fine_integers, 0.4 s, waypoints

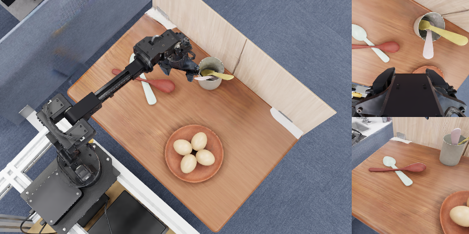R 320 -45 183, 0 -12 -99, 41 -91 11, 46. Camera 51 -298 1210, 17 18 -97, 67 -74 -2
32006,-4482,18316,29534,6297,-461,4643

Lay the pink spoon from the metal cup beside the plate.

35012,-5399,17015,28196,5166,-4377,4524
